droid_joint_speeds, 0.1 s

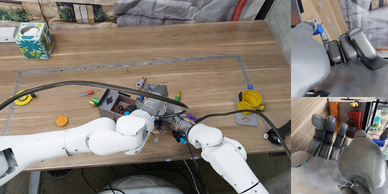R joints -71 -30 -13 -121 25 -35 3, 478 -45 91, 51 86 8, 64 -32 -70, 25, tips -73 145 234, -74 181 231, -92 134 186, -105 129 163, -107 127 139. L joints 10 34 82 -123 101 -12 -61, 497 -30 155, 78 52 -36, 56 -83 3, 11, tips -67 151 216, -67 175 217, -36 153 135, -15 153 131, 1 157 123. Camera 23 -17 876, 55 -3 -84, -5 -100 0

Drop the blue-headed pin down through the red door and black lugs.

[0.00, 0.00, 0.00, 0.00, 0.00, 0.00, 0.00, 0.71, 0.000, 0.000, 0.000, 0.000, 0.000, 0.000, 0.000, 0.000, 0.000, 0.000, 0.000, 0.000, 0.000, 0.000, 0.000, 0.04, 0.00, 0.03, 0.04, 0.07, 0.04, 0.04, 1.00, 0.000, 0.000, 0.000, 0.000, 0.000, 0.000, 0.000, 0.000, 0.000, 0.000, 0.000, 0.000, 0.000, 0.000, 0.000]
